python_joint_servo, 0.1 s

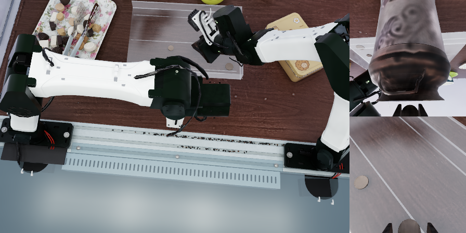R joints 47 113 59 9 -4 -5, 326 -38 25, 42 56 -71, 80 -60 0, 35. L joints -87 115 105 -76 -40 96, 133 11 171, 64 -1 -77, 2 100 0, 17. Camera -166 5 817, 30 1 -95, 9 -100 2
right.servo_j([0.823, 1.978, 1.037, 0.152, -0.078, -0.084])
right.gripper.move(0.035)
left.servo_j([-1.514, 2.009, 1.829, -1.322, -0.695, 1.680])
left.gripper.move(0.017)

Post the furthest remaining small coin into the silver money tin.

right.servo_j([0.824, 1.992, 1.028, 0.171, -0.077, -0.087])
left.gripper.move(0.035)
